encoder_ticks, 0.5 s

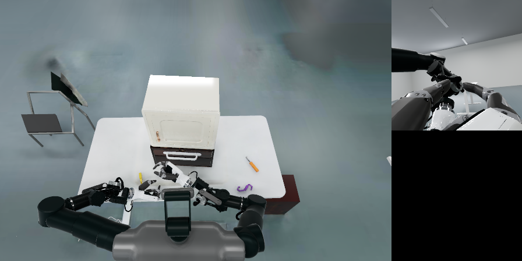R joints 42 -10 18 102 -26 -19 15, 294 139 319, -25 87 41, 93 33 -13, 16, tips 9 118 202, 7 162 209, -5 121 139, -23 127 137, -41 133 146. L joints -50 67 -9 -118 -118 29 4, 301 148 140, 84 -42 -34, -54 -52 -66, 28, tips 4 109 199, 6 166 204, 14 120 137, 31 123 129, 49 129 136. Camera -140 -47 1267, 57 0 -82, 2 -100 1
2525,1937,2257,3205,1757,1827,2215,16,9,118,202,7,162,209,-5,121,139,-23,127,137,-41,133,146,1475,2805,1948,710,711,2381,2099,28,4,109,199,6,166,204,14,120,137,31,123,129,49,129,136

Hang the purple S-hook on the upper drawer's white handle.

2517,1803,2256,3146,1523,1832,2260,14,9,117,202,7,162,209,-5,121,139,-23,127,137,-41,133,146,1475,2805,1948,710,711,2381,2099,32,4,110,199,6,166,204,14,120,137,31,123,129,49,129,136
